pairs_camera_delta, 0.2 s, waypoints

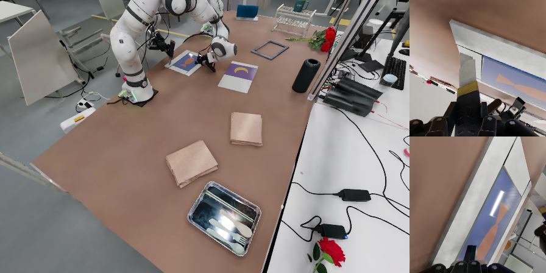R -66 -582 1356, -77 -3 63, -60 -31 -74, 0. L -264 -634 1316, 64 77 -3, 50 -38 78, 32. Camera 767, -1 -59 -80

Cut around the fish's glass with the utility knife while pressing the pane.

R: position x=-2 y=+7 z=+15 rotation rx=-1.0 ry=+0.2 rz=-0.2 | L: position x=+0 y=+2 z=+2 rotation rx=+1.5 ry=+1.8 rz=-0.7 grip=-32
